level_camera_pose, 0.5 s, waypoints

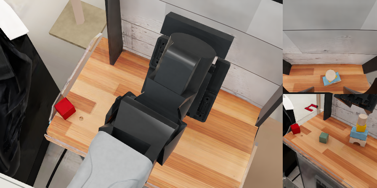R 72 615 261, 33 66 68, 90 -1 -43, 60. Camera 780, 0 93 38, 100 0 0
R518654315533566568590499457060

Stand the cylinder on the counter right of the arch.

R519660316531568566591500458059
